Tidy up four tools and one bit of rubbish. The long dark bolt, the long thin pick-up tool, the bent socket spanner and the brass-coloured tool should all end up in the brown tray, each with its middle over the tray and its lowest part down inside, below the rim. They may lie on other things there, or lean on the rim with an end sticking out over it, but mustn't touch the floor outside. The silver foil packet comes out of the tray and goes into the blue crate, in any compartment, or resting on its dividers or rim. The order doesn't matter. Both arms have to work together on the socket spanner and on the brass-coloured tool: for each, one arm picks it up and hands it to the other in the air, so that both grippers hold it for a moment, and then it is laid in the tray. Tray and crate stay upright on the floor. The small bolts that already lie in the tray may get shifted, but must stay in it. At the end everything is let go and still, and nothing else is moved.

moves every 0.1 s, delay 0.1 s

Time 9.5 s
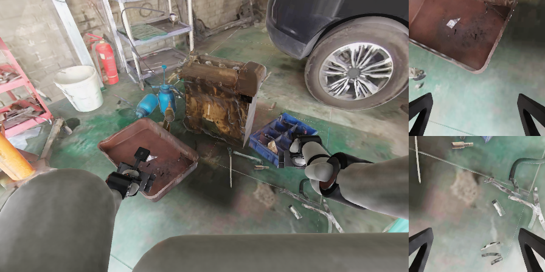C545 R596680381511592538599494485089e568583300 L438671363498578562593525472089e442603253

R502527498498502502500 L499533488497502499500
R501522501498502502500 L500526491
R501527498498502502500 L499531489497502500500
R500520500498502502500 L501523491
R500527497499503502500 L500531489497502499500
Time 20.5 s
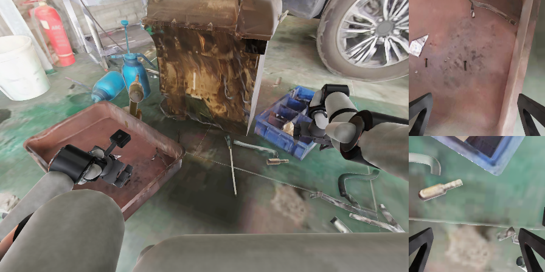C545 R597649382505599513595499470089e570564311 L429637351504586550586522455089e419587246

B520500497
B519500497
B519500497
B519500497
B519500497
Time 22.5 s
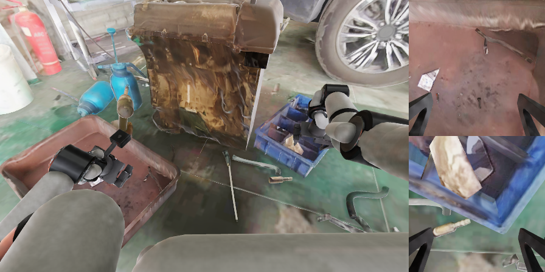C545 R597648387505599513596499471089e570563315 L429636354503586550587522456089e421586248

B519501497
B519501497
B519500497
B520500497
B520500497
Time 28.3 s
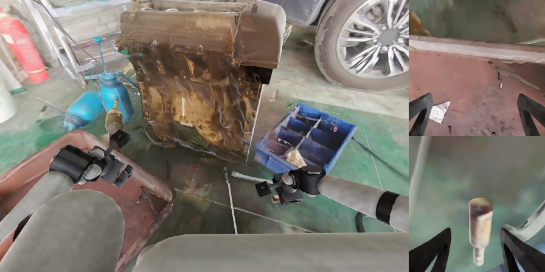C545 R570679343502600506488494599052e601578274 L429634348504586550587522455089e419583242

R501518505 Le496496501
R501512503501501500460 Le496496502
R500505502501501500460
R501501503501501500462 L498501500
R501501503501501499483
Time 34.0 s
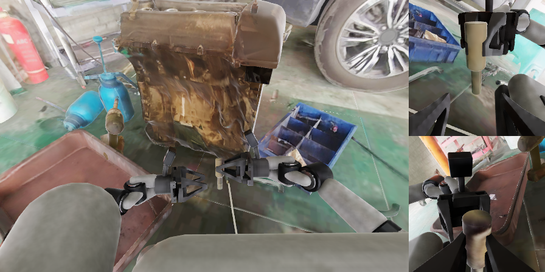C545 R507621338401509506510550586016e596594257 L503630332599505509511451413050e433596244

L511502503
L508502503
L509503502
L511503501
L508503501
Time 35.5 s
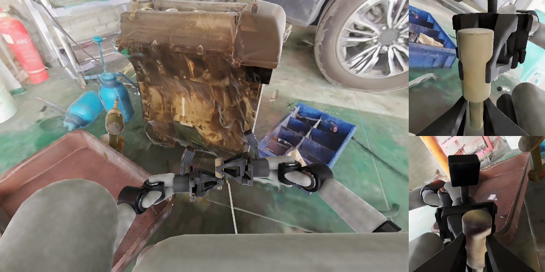C545 R507621338401508506510550586016e596594257 L513630333599506510511452413016e437599246

L499503500
L500502500
L500502499
L500502500
hold
R500502500 L500502499
R500502500 L500502499
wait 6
R500501500500500500538
R500501500500500500538
R500502500500500500530 L500500500499500499488
R500502499500500500509 L500500500499500499488
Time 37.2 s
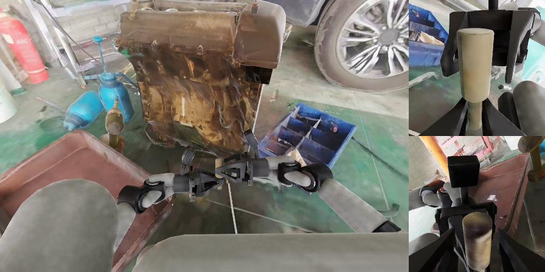C545 R507620338401508507510550586051e596594257 L512630333599507510512452413013e437599246

L500500500500500499488
hold
hold
R508501499 L491500500
R515500499 L483500499
R524500499501500499500 L472503498501498504490
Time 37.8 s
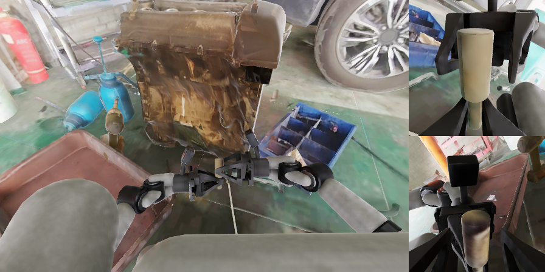C545 R509620339401509507511550586051e597593257 L510629334599506510512452413013e436598245

R526501498502499498500 L468506495502497507490
R523509501504499494500 L468510492503497512490
R519514504505499490500 L468513492504496516490
R517520507507499487500 L468514492504495517490
R517522511508499485500 L468516491502495517490
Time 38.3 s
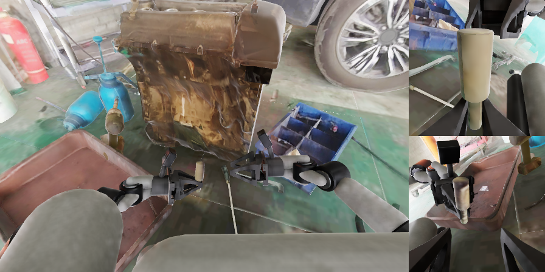C545 R519625340402520508516542589051e601590256 L493633331595526518527461412013e428592239

R516524512507499484500 L469517490500496517490
R516524512506499484500 L469517490498496517490
R515524512505499484500 L469518491496496517490
R516525513505500484500 L469519491494496516490
R516524513503500483500 L469519492492496515490
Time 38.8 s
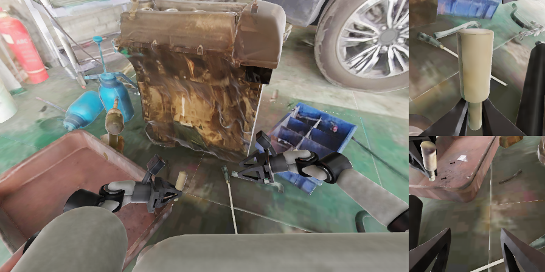C545 R528637347413548511525524594051e602586262 L476641327580555523547467418013e421584233

R515525512501500483500 L469518493490496515490
R515524513501500483500 L470518494490496516490
R515523515501500483500 L470516496491495516490
R514522515501500483500 L469516496492495516490
R515522515501500483500 L467516499493496517490
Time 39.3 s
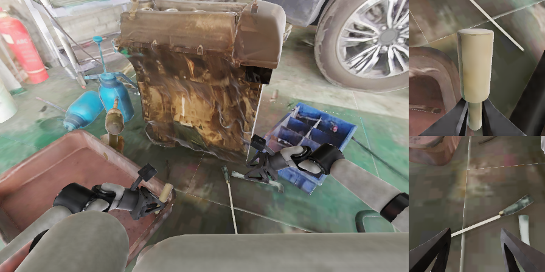C545 R536648353430570511530515594051e601583268 L463651322564575517561465429013e417579235

R514521514501500483500 L466515501494496518490e491488515
R515522514501500483500 L467515501494496518490
R515521515501499483500 L466517500494495518490
R516521515500499483500 L466516501495495518490
R514518514500499485500 L468514503496496517490
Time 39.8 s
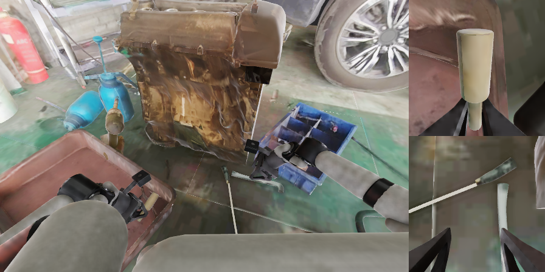C545 R544659360454588512532504595051e597582276 L447660320537593510575477438013e414576241

R511514511500499487500 L473510505497497515490
R509512508500499489500 L479507506499497512490
R504508504500500494500 L487503507500498507490
R504507503499500495500 L488503504500498506490
R506509503499500494500 L487504503499498507490
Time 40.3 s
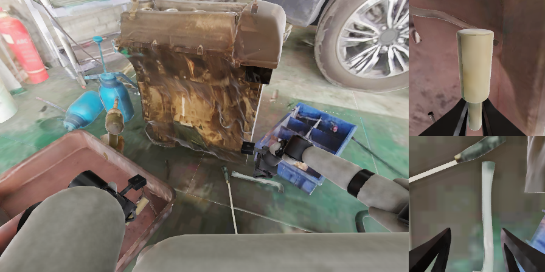C545 R548664364468594512531498595051e592581282 L439664319520598506581487443013e415576245

R506508503499499495500 L487505503499499507490
R504506502500499496500 L490503504500499505490
R504506502499499496500 L489501506501499505490
R503507502499499496500 L489503504500499505490
R503506502499500496500 L490503503500499505490
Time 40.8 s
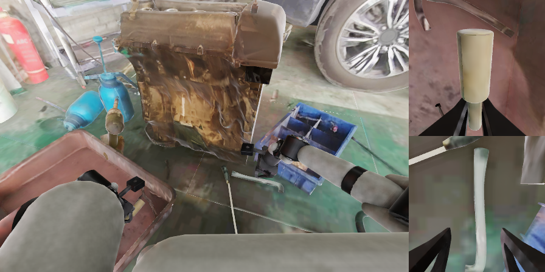C545 R551666366476596512531495595051e590580284 L435666319512599504583492444013e416577247

R502506500499500496500 L491502504500498505490
R501505499 L493501504500499504490
R500503498 L496500505
R502502498 L496499505
R502503498 L496499504
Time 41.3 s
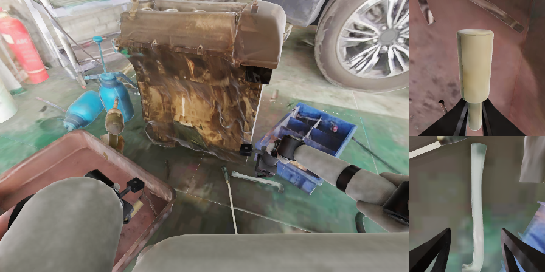C545 R551667366478597512531495595051e588580286 L433667319509600503583494445013e416578248

R501503499 L496499503
R501502499 L496499503
R501502499 L498500503
L498500502
L499500502
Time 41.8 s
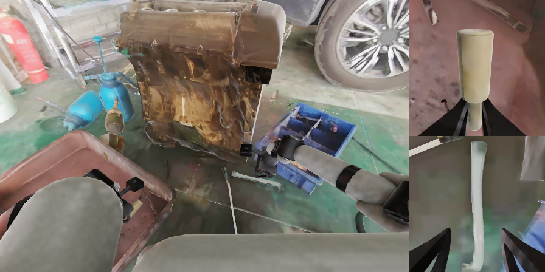C545 R551667366479597512530495595051e588580286 L433667320508600504584496445013e416578248

hold
hold
R500509500 L499507501
R499517501500499499500 L499513501
R497523504500499499500 L500519502
R494526505500499499500 L502522505
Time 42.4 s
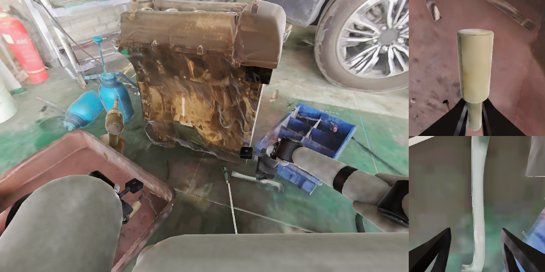C545 R552673366482598509529496596051e585581287 L431671319506600503584496446013e418579249

R493523506 L502522505
R492519505 L502520505
R493517505 L503518504
R494516505 L503516503
R495510504501500501460 L504510503501500498533
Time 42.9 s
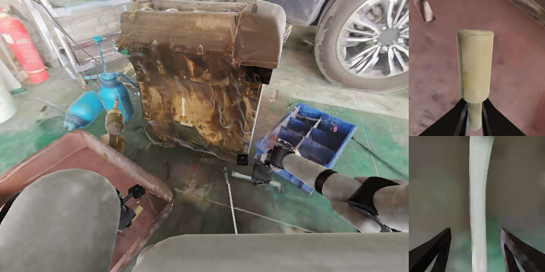C545 R551684367483598509529496596044e576584290 L431682320506600503584497446016e421583251

R494503503501500501460 L504503502501500498533
R497499504502500501463 L503501501500501499526
R499499503502501501474 L503501501500501499506
R500500503501501501474 L502501501
R499500503501500500474 L503502499
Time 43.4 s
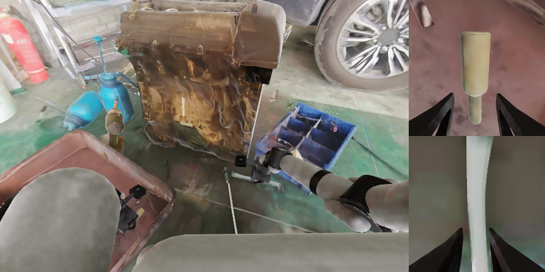C545 R550685367483598509529496596026e575584291 L431682321506600504584497446044e422584252

R500500503 L502502499
R499493500501500501490 L501494499
R499486498 L501485499
R499480490500502507490 L503476500501500497500
R499477484499503513490 L503474499501501496500
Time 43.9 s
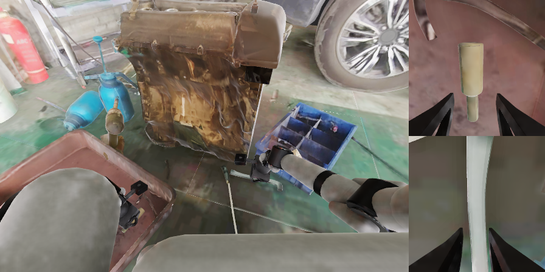C545 R547677367474596513531496595026e581585286 L433673324510599508583496444044e419581250

R500479478497503515490 L512477497501503490500
R499482475496503516490 L519478499503504486500
R495480478497503517490 L520479501505505485500
R492479482498502517490 L523480500505505484500
R486477485498502517490 L524482499504505483500
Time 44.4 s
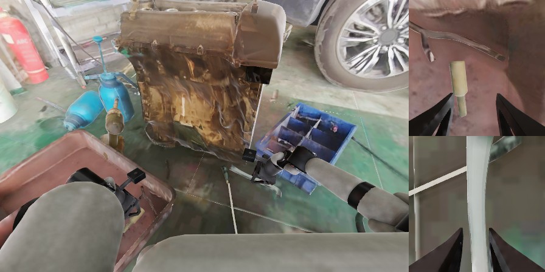C545 R543667357450586511535508593026e593585276 L442661327533593514576483438044e415576246

R483477486497502518490 L526483500504505484500
R481477487497501518490 L528485500505505485500
R481477489498501518490 L529486500506505484500
R480476488498501518490 L530490499506504485500
R479476487498501518490 L532492499505504486500
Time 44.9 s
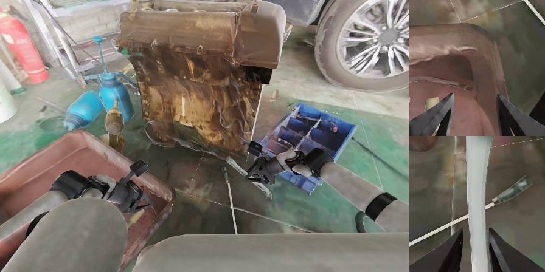C545 R533653352424564512534523591026e598588268 L457651329559578520563471428044e415576241

R480476488498501519490 L535490500505504484505
R480476489498501519490 L534489502506504484505
R480476488498501518490 L533489501505504483500
R479474488498501519490 L532488501503504483500
R479474488498501519490 L530485503502503483500
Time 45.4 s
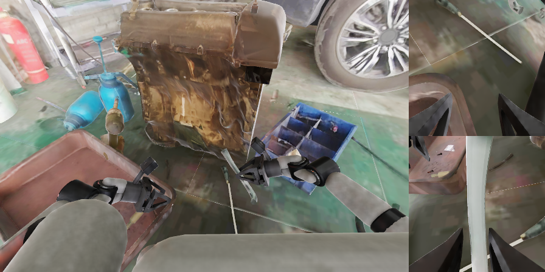C545 R523641347408538513528537589026e597592260 L474646328581556519546460421048e418582239

R480475489499501519490 L530481506503503482500
R478473489499501519490 L528479508503504481500
R478472490499502520490 L528480506502504481500
R478471490499501520490 L528480507502504482500
R479472489499501520490 L529479507503504482500
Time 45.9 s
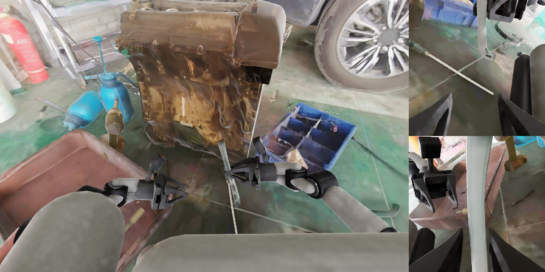C545 R514630342402511516519546587026e594596254 L487637330594530514528452417048e424588241

R479471490499501519490 L529479507503504481500
R480471490499502519490 L528479507502504481500
R487481494500501513490 L516487505501502489500
R494491497501499506490 L505494504501500496500
R499497499 L500498502
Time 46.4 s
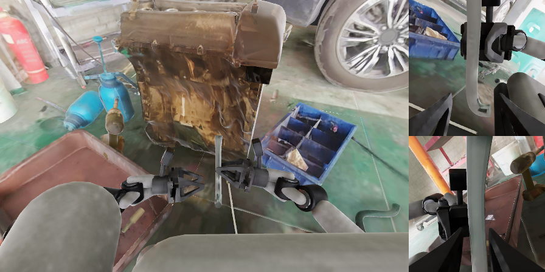C545 R507622338402490519511551585026e589601249 L498630332599507510512450414048e430594244

R499496500 L499499502
R499497500 L499500502
R499497500
R499497500
hold
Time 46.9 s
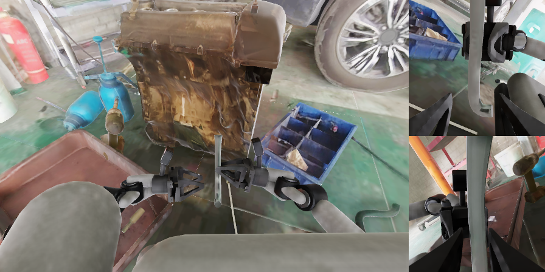C545 R507620339402488518510551586026e589601249 L498630332599507510512450414048e430594244

hold
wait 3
L511502500
L520504500
L523505500
L513504500
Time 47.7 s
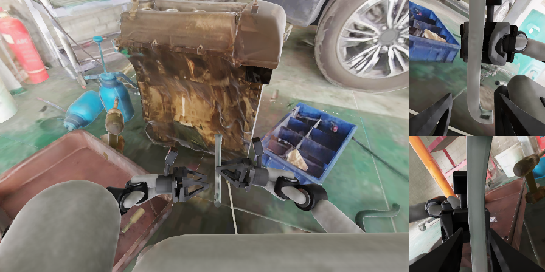C545 R507620338402488518510551586026e589601249 L503630332599505509511450414048e431595245

L509503502
L511504501
L513504500
L510505499
L508504500
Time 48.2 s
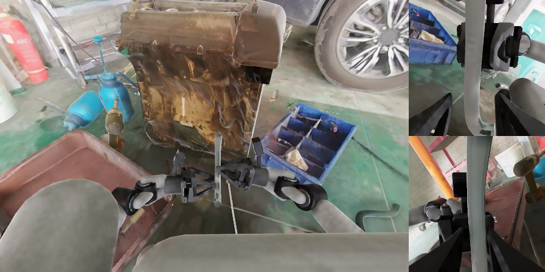C545 R507620338402488518510551586026e589601249 L508630332599505509511450414048e434597246

L509504500
L509504500
L508504500
L505504500500499501460
L502504500500499501460
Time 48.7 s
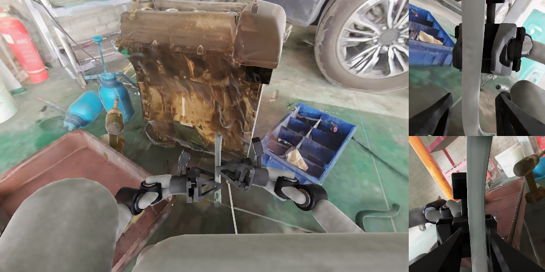C545 R507620339402488518510551586026e589601249 L511630332599505509510451414034e435597246

L501505500500499501466
R500502499 L501504500500500501468
L501504500500500501468
R500502499 L500505500500499501468
L500505500
L500504500
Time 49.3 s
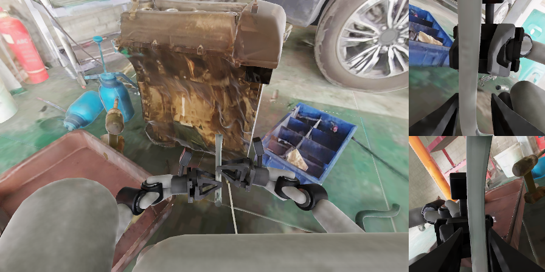C545 R508620339402488518510551586026e589601249 L511631332599505509511451414034e435598246

L500503501
L500503501
L499502501
L499502501
L500502501
L500502501
L500502501
L499502501
L499502501
L500502501
hold
L499502501
L499502501
R499501500500500500524 L500502500
R500501500500500500524
R500501500500500500521
R502503502 L501497498
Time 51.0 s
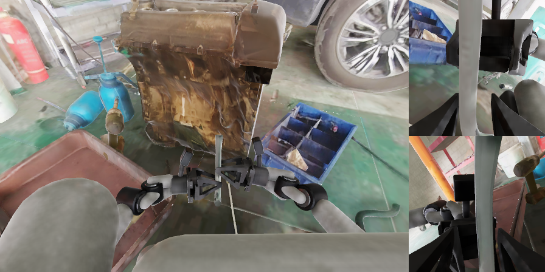C545 R507620339402488518509550586048e589601249 L511632333599507511513452414033e436598246

R502504502 L501499499
R502504501 L501499499
R501503501
R507503500 L492499498
R513503499 L483499498
R521504496 L473502498501499504490
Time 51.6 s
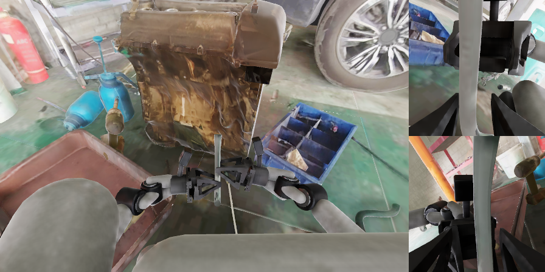C545 R508619339402487518509550586049e590600248 L508631333599506511512451414033e434597245

R527507494499501499500 L469506497501497507490
R527507494499502497500 L467510496503495512490
R526505494499502496500 L468514495503494515490
R527505495498502495500 L468515495503493517490
R527507495496503495500 L468515495503493517490
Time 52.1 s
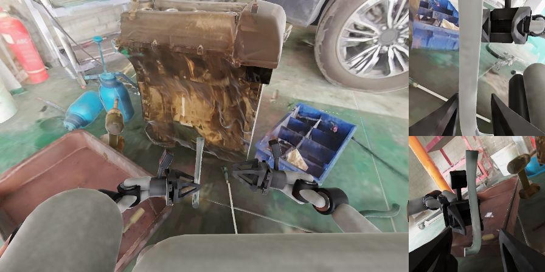C545 R522621337403491521514552585049e596597244 L492634332595525521529460413033e427591239

R526508494496503494500 L468517494501494517490
R526509494496504494500 L468518493500493516490
R527509495495504494500 L467517493498493517490
R526509494495504493500 L467517492497493516490
R526508494496503493500 L468516493496493516490
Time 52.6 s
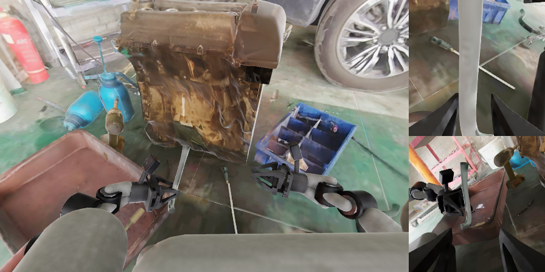C545 R535623335404501528524555580049e603591239 L474640330580550532550472418033e421584232

R526508494496503494500 L468516493494492516490
R526509495495503494500 L468515493493492515490
R525509494495503494500 L467515494493492515490
R525508494496504494500 L468516493493492515490
R525508494496504494500 L468515494493492515490
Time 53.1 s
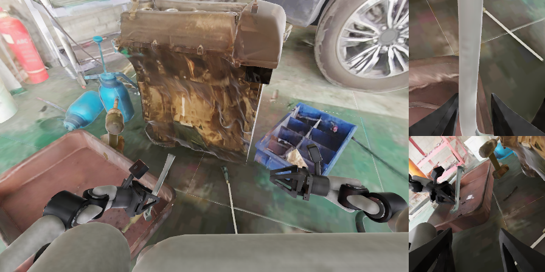C545 R549625333407512534534556575049e608586234 L458647328559572536568479430033e418580229

R525509494495503494500 L467515494493492515490
R525509494495503494500 L466515495493492515490
R525508495496504494500 L466515495492493515490
R525509494496504494500 L466516496491492516490
R525509494495503494500 L465515498492492516490
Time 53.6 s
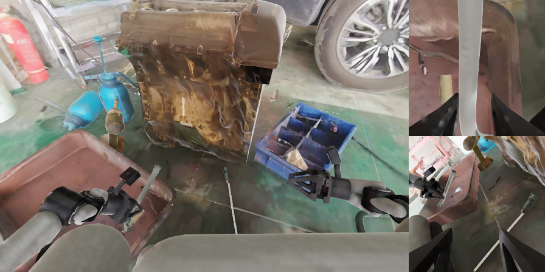C545 R562627331411523539544557569049e610583229 L442656323534589529581487443033e417578231

R526508495495503494500 L464513500493493516490
R526507495496503494500 L463514500492492516490
R527509494495504494500 L464514499491492515490
R527509493495504495500e495504492 L464512502492492515490
R527508494496504495500e494506493 L464512503492492515490
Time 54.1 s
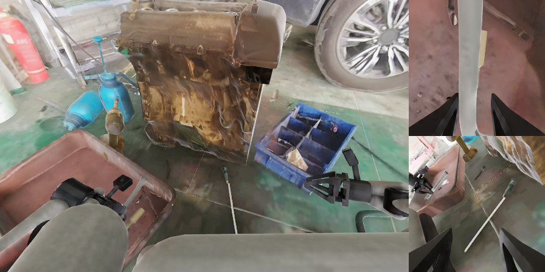C545 R574629329415534541553557563049e610581226 L426664319508599515590500456033e416578240

R528508496496504494500 L471516505493494511490
R528509495496504494500 L476518508495495508490
R518506496497502496500 L486509509498497505490
R515507496497501497500e494508498 L493509509498499501490
R515507496497501496500e493509498 L495513509
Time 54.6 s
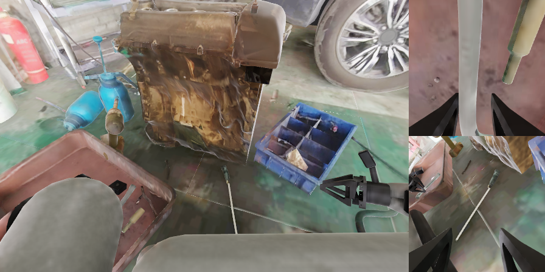C545 R584631327420542543560556558049e609581224 L417673320497600505592505462033e418580249

R517503499498503496500 L493515507498500500490
R514502500499502497500 L496511508
R509504499 L497507509
R505504499e494508500 L497506507
R503502499e493509500 L498506505500500500490
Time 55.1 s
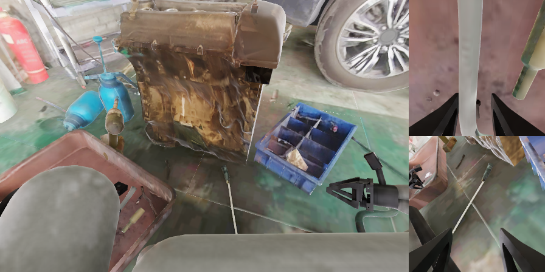C545 R589632327422545544563555555049e607583223 L416679321497600503592504462033e420582253

L499507503
R501502500 L498506505
R501502500 L497506505
R501502500 L499505504
R501502500e495507500 L499502503501501501514
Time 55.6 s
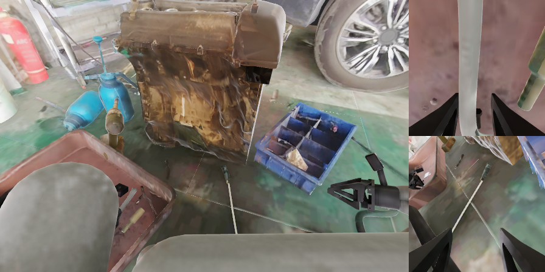C545 R590632327423545545563555554049e606585223 L415682321498600502593503463033e422583255

Re495507500 L499501502501501500510
R498499501 L499501502500500500509
hold
hold
hold
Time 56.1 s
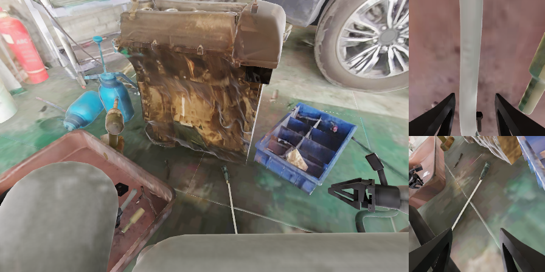C545 R590632327423545545564555554049e605586223 L416682322498600503592503462042e422583255

hold
hold
R500502499
hold
hold
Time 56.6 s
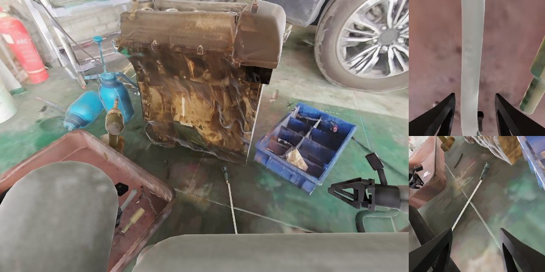C545 R590632327423545545564555554049e605586223 L415682322498600502593503462042e421582255

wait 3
L500492500
L500484500
L503475501502504501500
L500472499502506503500
L508476494502511504500
L511479494502515506500
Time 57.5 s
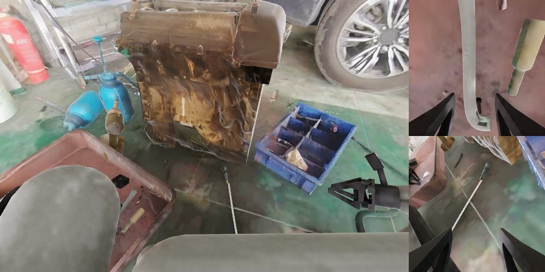C545 R590632327423545545564555554049e605586223 L419669324496600506588506454042e417577253

L514479495503518507500
L514479495503518507500
L514480496503518507500
L514480497504519506500
L516481500504519506500
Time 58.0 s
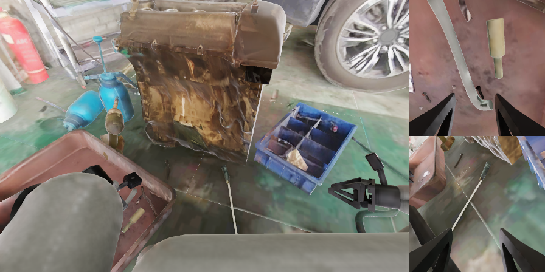C545 R590632327423545545564555554049e605586223 L427657324489598515568519430042e411567251

L516483500503519506500
L520485502502519505500
L521483508503519505500
L523485511503519504500
L526489510502519503500e502489512
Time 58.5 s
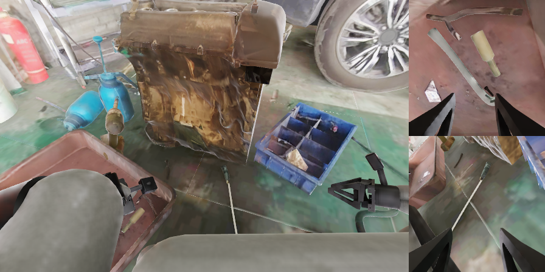C545 R590632327423545545564555554049e605586223 L438650323484596522536527411042e409559254

L528491512501519503500e504493513
L527490517502519503500
L529492522503520503500
L532499514500519502500
L533502514499519502500
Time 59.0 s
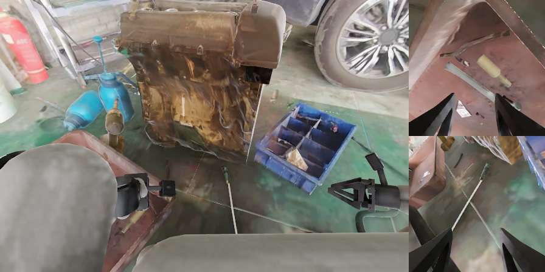C545 R590632327423545545564555554049e605586223 L451648328486595526506527404042e412558259

L533500517499520502500e510504519
L534502516499519502500e510503521
L534501518500519503500
L534501518501520503500
L535503514500520502500
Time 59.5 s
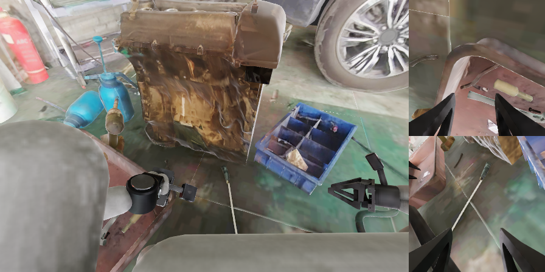C545 R590632327423545545564555554049e605586223 L467650335490595529471525408042e417562267

L534507510499519502496
L534507511499519503500
L535508510499520503500
L536508510500520502500
L535509509500519502500
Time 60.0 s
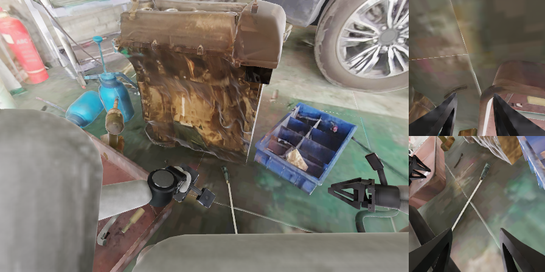C545 R590632327423545545564555554049e605586223 L483654340494595530440521423038e424566275

L534510507499519503500
L535511507500520503500
L535512507500520502500
L535513506500519502500
L535512506501519503500
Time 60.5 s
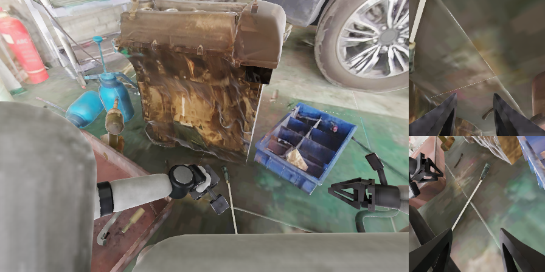C545 R590632327423545545564555554049e605586223 L498660343497595530417514446038e433571282

L538512506501520502500
L538512505500520501500
L534511505500518501500
L529509504500516501500
L524507503500513501500
